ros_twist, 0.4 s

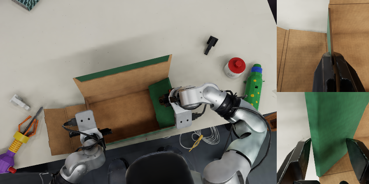R 271 -109 65, 24 19 -95, -3 98 19, 47. L 268 151 60, 75 2 -67, 2 -100 0, 2. Camera 76 37 933, 27 -6 -96, -23 -97 0

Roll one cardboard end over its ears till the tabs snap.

right_twist: {linear: {x: 0.003, y: -0.012, z: -0.043}, angular: {x: -0.27, y: 0.28, z: 0.03}}
right_gripper: {position: 0.029}
left_twist: {linear: {x: 0.001, y: 0.003, z: 0.000}, angular: {x: 0.01, y: 0.00, z: 0.00}}
left_gripper: {position: 0.000}
